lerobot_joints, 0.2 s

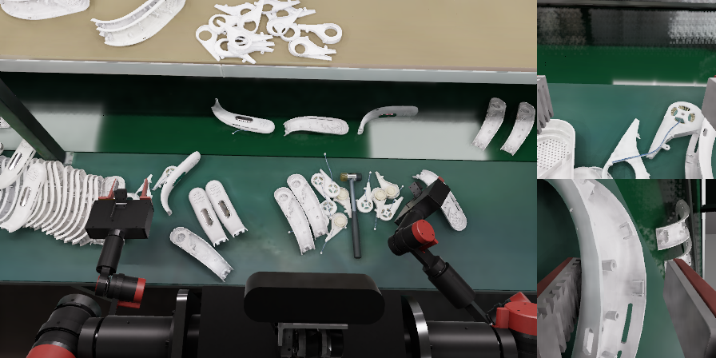R joints 116 -66 -133 -102 -27 91 -8, 444 -425 50, 71 -55 -44, 26 -39 89, 36. L joints -51 -89 105 -141 27 35 -20, 397 407 127, 94 1 -35, 2 -100 2, 70. Camera -23 56 1202, 38 -1 -92, 2 -100 1
{"right_j1.pos": 116.2, "right_j2.pos": -66.2, "right_j3.pos": -132.5, "right_j4.pos": -102.5, "right_j5.pos": -27.0, "right_j6.pos": 90.8, "right_j7.pos": -7.6, "right_grip.pos": 52, "left_j1.pos": -50.7, "left_j2.pos": -89.4, "left_j3.pos": 105.0, "left_j4.pos": -141.3, "left_j5.pos": 26.9, "left_j6.pos": 35.2, "left_j7.pos": -19.6, "left_grip.pos": 100}

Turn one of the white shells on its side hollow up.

{"right_j1.pos": 116.2, "right_j2.pos": -66.2, "right_j3.pos": -132.5, "right_j4.pos": -102.4, "right_j5.pos": -27.1, "right_j6.pos": 90.8, "right_j7.pos": -7.5, "right_grip.pos": 51, "left_j1.pos": -50.7, "left_j2.pos": -89.4, "left_j3.pos": 105.0, "left_j4.pos": -141.3, "left_j5.pos": 26.9, "left_j6.pos": 35.2, "left_j7.pos": -19.6, "left_grip.pos": 100}
